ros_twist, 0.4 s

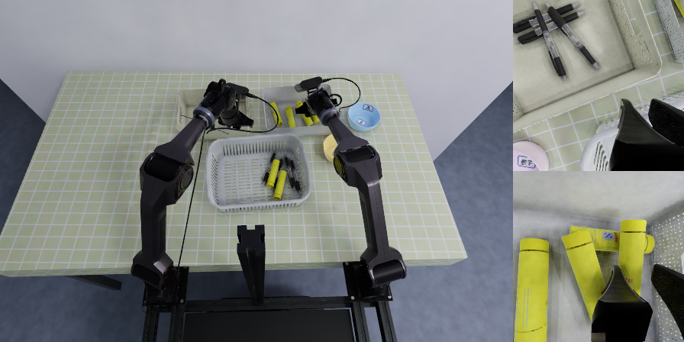R 599 -195 42, 54 -19 -82, 7 -96 27, 35. L 467 102 120, 31 -4 -95, -33 -94 -7, 23. Camera -138 14 894, 48 2 -87, 0 -100 -2

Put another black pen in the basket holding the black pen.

right_twist: {linear: {x: -0.075, y: -0.019, z: 0.111}, angular: {x: -0.07, y: 0.30, z: 0.45}}
right_gripper: {position: 0.035}
left_twist: {linear: {x: -0.059, y: -0.124, z: -0.007}, angular: {x: 0.03, y: 0.02, z: 0.01}}
left_gripper: {position: 0.023}
